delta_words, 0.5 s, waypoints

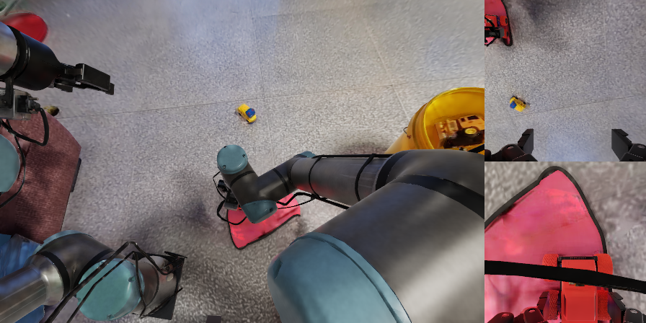R -58 809 247, 0 100 0, -97 0 22, 66. L -336 347 343, 4 89 45, -99 -1 12, 87. Camera 876, -6 90 43, 100 6 0

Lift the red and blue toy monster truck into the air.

R up 2 away 1 tipaway 0 close 66
